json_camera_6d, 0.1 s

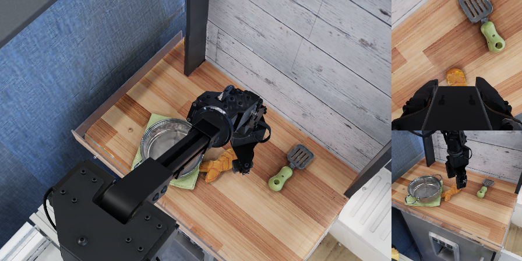R 60 29 767, 1 39 92, 25 89 -38, 49. Camera 769, 0 -39 -92
{"arm": {"position": [0.060, 0.029, 0.767], "rotation": [0.968, -0.235, 0.092, 0.252, 0.892, -0.376], "gripper": 0.049}}

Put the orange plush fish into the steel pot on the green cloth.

{"arm": {"position": [0.057, 0.035, 0.772], "rotation": [0.949, -0.293, 0.117, 0.315, 0.875, -0.368], "gripper": 0.049}}
